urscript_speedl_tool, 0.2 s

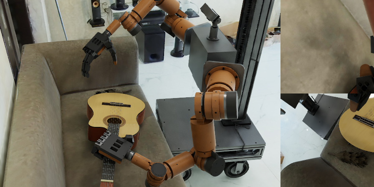R -207 916 1645, 50 86 0, 86 -50 -4, 150, tips -94 -46 167, -183 -207 117, -160 -230 113, -37 -90 43, -19 -109 35. L -179 1129 1124, -30 92 26, -95 -25 -20, 0, tips -85 73 149, -80 85 121, -46 84 109, -42 94 36, -19 109 34. Camera 1279, 0 56 83, 100 0 0

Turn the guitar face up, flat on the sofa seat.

speedl(in_tool([0.003, 0.002, -0.001, 0.00, 0.00, 0.00]), a=5) # right
rq_move(0) # right
set_thumb([0.000, 0.000, 0.000]) # right
set_index([0.000, 0.000, 0.000]) # right
set_middle([0.000, 0.000, 0.000]) # right
set_ring([0.000, 0.000, 0.000]) # right
set_little([0.000, 0.000, 0.000]) # right
speedl(in_tool([0.047, -0.026, 0.096, 0.08, 0.21, -0.03]), a=5) # left
rq_move(255) # left
set_thumb([-0.017, 0.014, -0.011]) # left
set_index([0.002, -0.008, -0.015]) # left
set_middle([0.004, -0.010, -0.011]) # left
set_ring([0.007, -0.012, -0.006]) # left
set_little([0.000, 0.000, 0.000]) # left
